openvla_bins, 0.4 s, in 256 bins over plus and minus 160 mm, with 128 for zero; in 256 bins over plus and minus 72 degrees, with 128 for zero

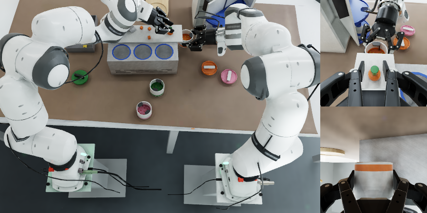R 123 -338 1220, -89 -7 46, -25 90 -36, 71. L 50 -372 1145, 77 20 61, 6 92 -38, 39. Camera 1094, 1 -37 -93

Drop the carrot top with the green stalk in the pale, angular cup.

128 128 127 128 128 128 88 128 128 128 128 128 128 1
